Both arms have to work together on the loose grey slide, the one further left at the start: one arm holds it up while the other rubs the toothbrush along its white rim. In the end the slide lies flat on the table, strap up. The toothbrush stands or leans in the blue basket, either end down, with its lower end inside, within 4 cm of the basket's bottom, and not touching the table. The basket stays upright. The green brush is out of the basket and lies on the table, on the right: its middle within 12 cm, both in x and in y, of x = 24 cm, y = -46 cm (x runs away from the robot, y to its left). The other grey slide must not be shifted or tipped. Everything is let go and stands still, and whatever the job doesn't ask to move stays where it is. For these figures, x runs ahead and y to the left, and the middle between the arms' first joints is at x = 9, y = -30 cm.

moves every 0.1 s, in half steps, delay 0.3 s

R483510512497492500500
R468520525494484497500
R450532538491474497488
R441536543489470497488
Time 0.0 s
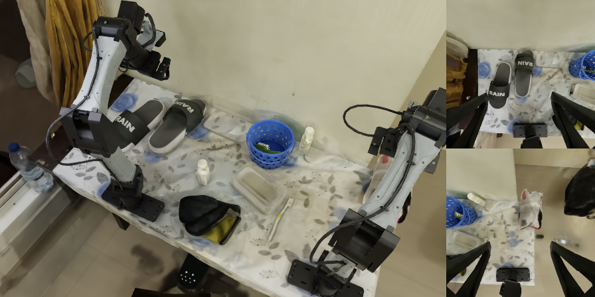C552 R607682387520589540591499458098 L447681464519588544591501458098

R448534542490472496494
R450536543489472495492
R448540545487472496492
R451538542489472495500
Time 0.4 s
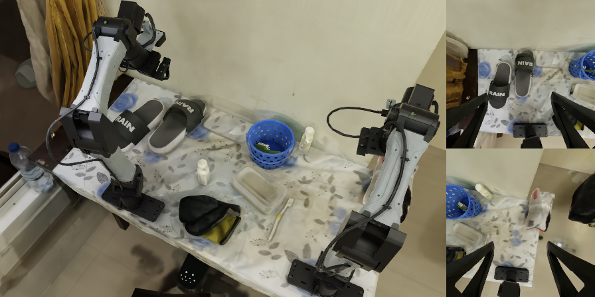C552 R597687393513591539597497475087 L447681464519588544591501458098

R450538543489472495492
R448540545489470495492
R450538543489470495500
R448540545487468493492
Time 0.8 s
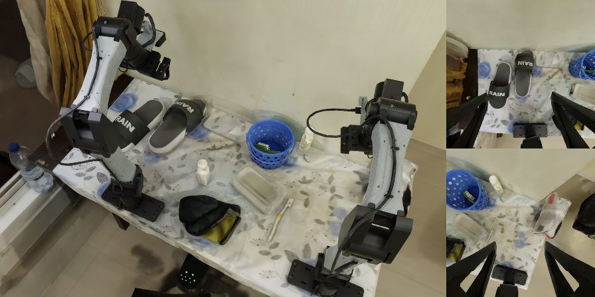C552 R587693400508593535599495491076 L447681464519588544591501458098

R446542545487468493492
R446538542489468495500
R446534545489468495492
R446530548490466493492
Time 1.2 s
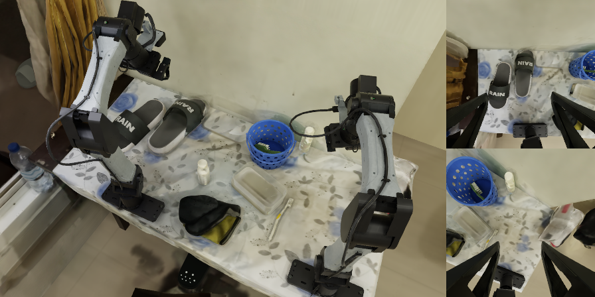C552 R578699407504595530599493509065 L447681464519588544591501458098

R448526548491466494500
R446528548491464494493
R444530546491464494493
R444528543491466494500
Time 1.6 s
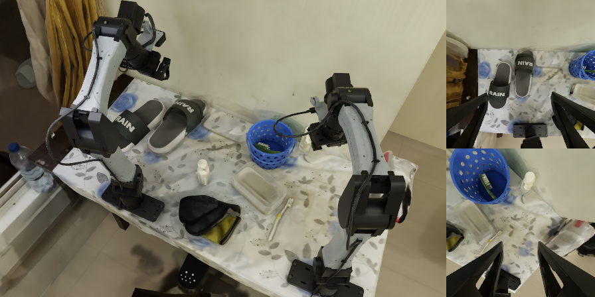C552 R567707415501597523596493528056 L447681464519588544591501458098

R443532545490464496493
R444536543490462496493
R448534539490464496500
R448542536487462496494
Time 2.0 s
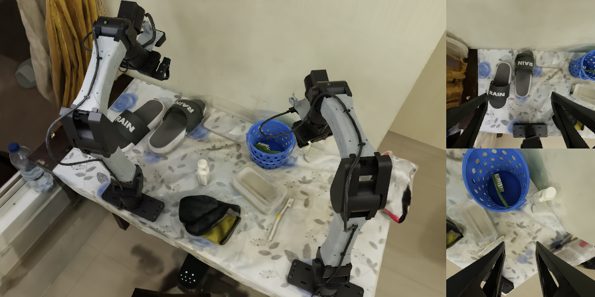C552 R559712421499598519590493542048 L447681464519588544591501458098

R447542535487464496494
R451540531486464497500
R463530515489474497500
R472524509489476497495
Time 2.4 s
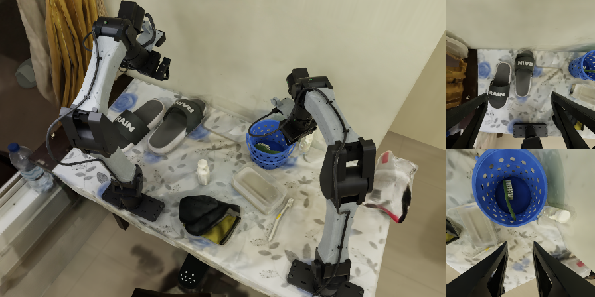C552 R551719429499599515581493558039 L447681464519588544591501458098

R476520502489480500495
R475520506489480500500
R477524500487482499500
R477522498487484499500
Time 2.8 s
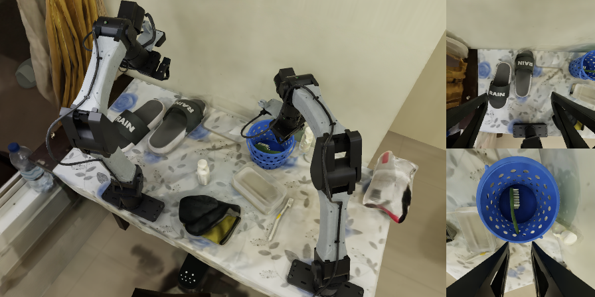C552 R546723434499599512574493567035 L447681464519588544591501458098

R480520495489486500500
R482516493489486500500
R484516493489486500500
R483516495489486500500
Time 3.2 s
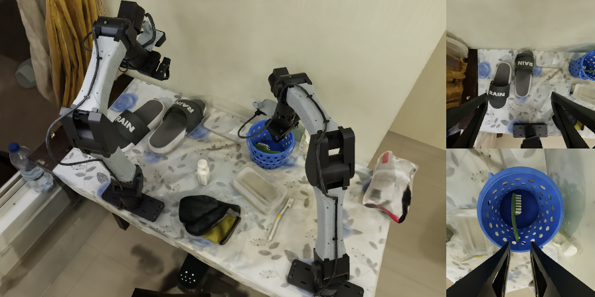C552 R543726436499599510570493571035 L447681464519588544591501458098

R486516492489490500500
R488512489489492500500
R491508486489494500500
R493506485490494502500
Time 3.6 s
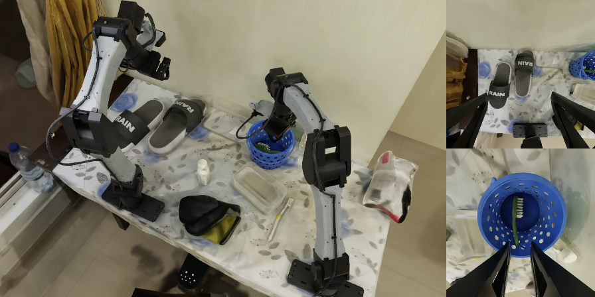C552 R542727438499600509566494574035 L447681464519588544591501458098

R494506486490496502500
R494508483490496502500
R494508486490496502500
R496506490493496502500
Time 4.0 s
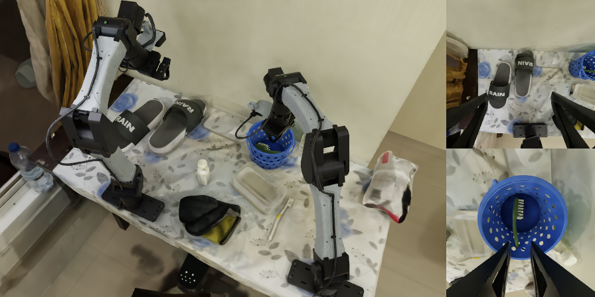C552 R541728438499600509566494575035 L447681464519588544591501458098

R497502494
hold
hold
hold
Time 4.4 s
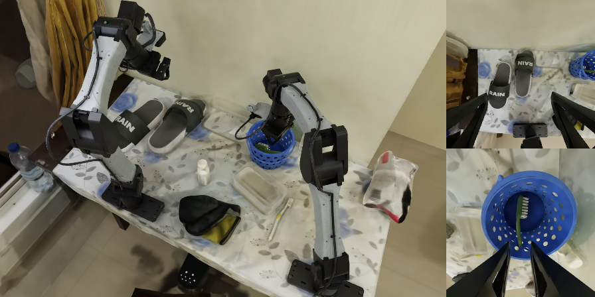C552 R541729436498600504564498577035 L447681464519588544591501458098

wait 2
R501510501499500499500
R503524503494498497500
R503546500489496495500
R506566497483496492500
R506572494482496493500
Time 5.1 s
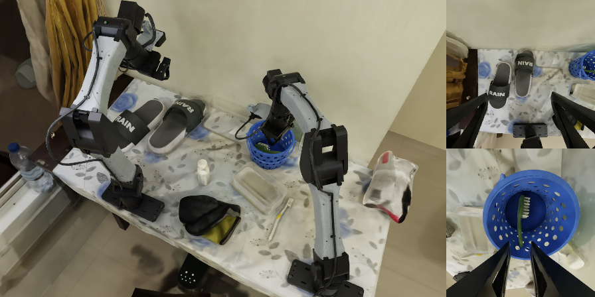C552 R540729436498600504564498577035 L447681464519588544591501458098

R506568494483496492500
R506556494487498493495
R506548497491500494495
R506538497493500496494
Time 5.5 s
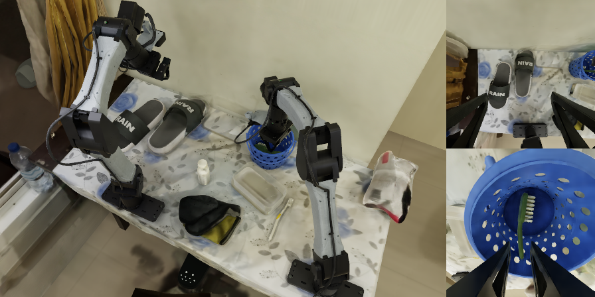C552 R541740435500600494562504578035 L447681464519588544591501458098

R506536497494500494500
R506534497494500494494
R506532494494500494495
R507532493493500496488
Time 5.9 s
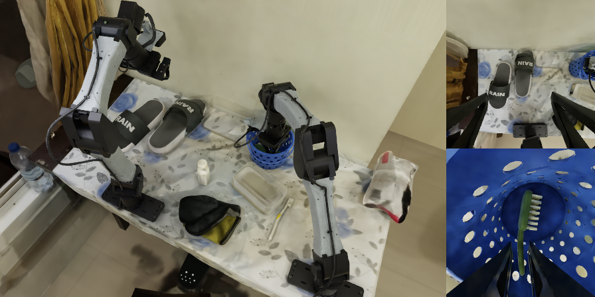C552 R541745435501600490562507578027 L447681464519588544591501458098

R508532491491500494488
R508530491491500494490
R510530490491500494493
R511530488491500494494
